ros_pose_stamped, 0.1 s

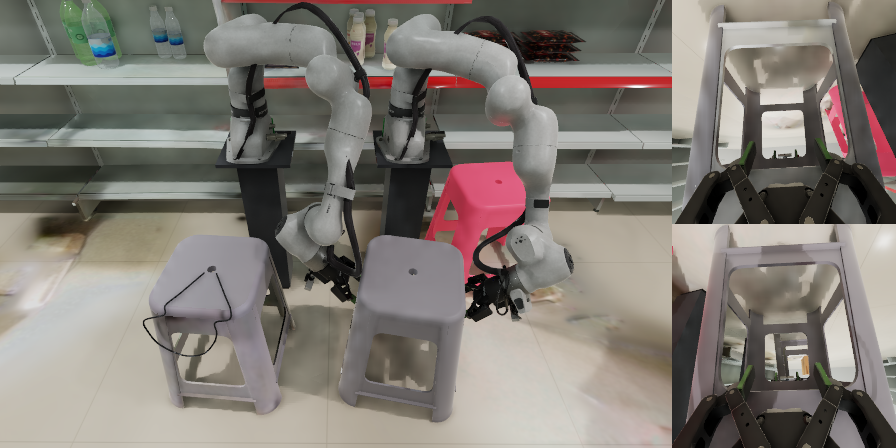R -470 -403 349, 14 69 -71, -98 20 -1, 86. L -413 -104 346, -12 -69 -71, 99 -17 0, 86. Camera -1276 -33 1349, 77 0 -64, 0 -100 0
right_pose: {position: {x: -0.4696, y: -0.4026, z: 0.3492}, orientation: {x: -0.586, y: 0.714, z: 0.240, w: 0.297}}
right_gripper: {position: 0.0856}
left_pose: {position: {x: -0.4129, y: -0.1039, z: 0.3465}, orientation: {x: 0.707, y: 0.595, z: -0.292, w: 0.245}}
left_gripper: {position: 0.0856}

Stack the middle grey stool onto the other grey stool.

right_pose: {position: {x: -0.4717, y: -0.3861, z: 0.3502}, orientation: {x: -0.578, y: 0.708, z: 0.257, w: 0.314}}
left_pose: {position: {x: -0.4231, y: -0.1351, z: 0.3510}, orientation: {x: 0.695, y: 0.581, z: -0.326, w: 0.270}}
